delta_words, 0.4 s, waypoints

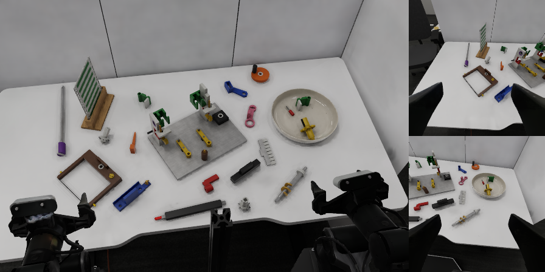R 299 799 430, -16 49 86, 97 -6 22, 100. L -307 791 372, -14 46 88, 99 -1 16, 100. Camera 1039, 0 82 57, 100 0 0

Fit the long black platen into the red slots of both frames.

R left 14 up 3 away 11 tipnear 3 ccw 7 tipright 3
